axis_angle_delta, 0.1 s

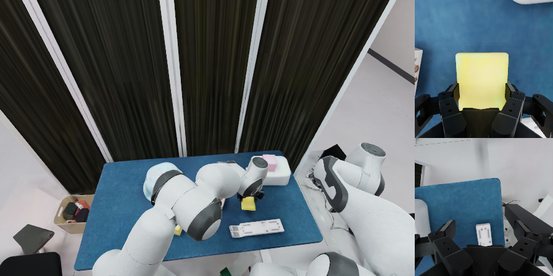R 312 -506 291, 0 0 -100, -100 1 0, 85. L 438 -223 55, -1 1 -100, -5 -100 -1, 62. Camera -111 20 1106, 69 -2 -72, -1 -100 2

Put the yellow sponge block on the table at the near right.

right position: 0.0 0.0 0.0
left position: 0.5 -1.2 -1.2; rotation: -0.09 -0.66 0.74 1.2; gripper: 6.3
